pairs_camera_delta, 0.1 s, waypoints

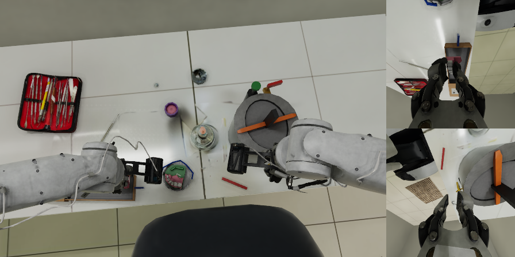R 196 96 801, -9 24 97, 17 -95 25, 20. L -200 143 890, 1 24 97, -2 97 -24, 11. Camera 993, 0 -26 -97

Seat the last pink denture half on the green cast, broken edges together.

R: position x=+0 y=-1 z=+0 rotation rx=+0.0 ry=+0.1 rz=+0.0 | L: position x=+25 y=-7 z=+4 rotation rx=-0.6 ry=-0.3 rz=-0.8 grip=-11
